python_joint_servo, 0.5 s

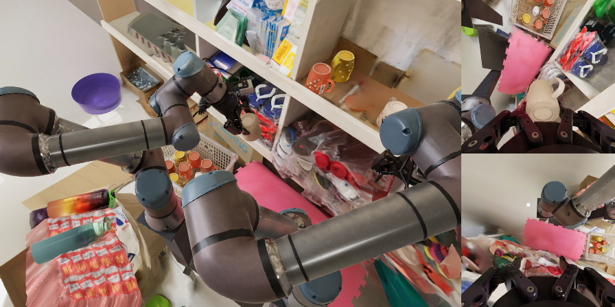R joints 45 -125 105 -70 -90 -45, 253 -344 1077, 0 0 -100, -1 100 0, 88. L joints 50 -127 135 -133 -102 37, 327 106 992, 29 -53 -80, 95 22 20, 68. Camera -248 -144 1723, 49 28 -82, 49 -87 0
right.servo_j([0.789, -2.178, 1.836, -1.216, -1.573, -0.781])
right.gripper.move(0.088)
left.servo_j([0.878, -2.219, 2.362, -2.322, -1.786, 0.652])
left.gripper.move(0.068)

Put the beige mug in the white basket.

left.servo_j([0.877, -2.243, 2.390, -2.323, -1.784, 0.661])
left.gripper.move(0.028)
